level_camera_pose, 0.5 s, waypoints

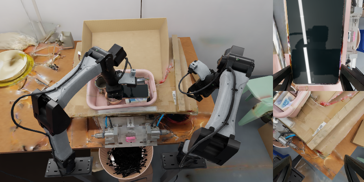R 252 577 419, -28 88 37, 73 -5 68, 89. L -78 652 456, 23 97 7, 6 6 -100, 77. Camera 910, 0 82 57, 100 0 0
R563644355472588537573495568089 L480663364523597507506506400077

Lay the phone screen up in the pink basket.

R563644355472588537573494568089 L484663366527596510506508401036
